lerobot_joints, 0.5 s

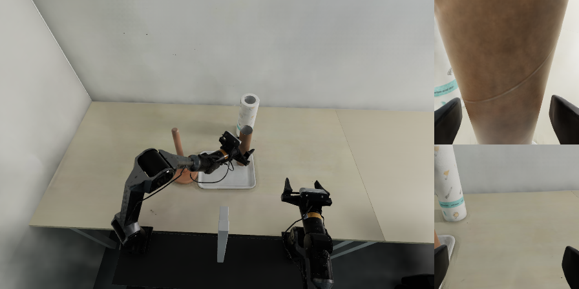R joints 0 0 0 3 20 1, 177 -303 197, 97 -4 -25, -5 -100 -3, 100. L joints -48 118 -62 0 -31 0, 374 -107 142, 64 -69 -35, -73 -68 -1, 77. Camera -184 -8 952, 57 2 -82, 4 -100 0
{"right_j1.pos": -0.5, "right_j2.pos": 0.0, "right_j3.pos": -0.3, "right_j4.pos": 2.6, "right_j5.pos": 20.0, "right_j6.pos": 0.6, "right_grip.pos": 100, "left_j1.pos": -48.4, "left_j2.pos": 118.4, "left_j3.pos": -62.4, "left_j4.pos": 0.0, "left_j5.pos": -31.4, "left_j6.pos": -0.3, "left_grip.pos": 77}

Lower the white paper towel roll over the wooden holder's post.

{"right_j1.pos": 4.7, "right_j2.pos": 25.0, "right_j3.pos": -0.8, "right_j4.pos": 3.0, "right_j5.pos": -4.5, "right_j6.pos": -0.6, "right_grip.pos": 100, "left_j1.pos": -47.9, "left_j2.pos": 103.5, "left_j3.pos": -40.7, "left_j4.pos": 0.7, "left_j5.pos": -38.1, "left_j6.pos": -0.7, "left_grip.pos": 84}
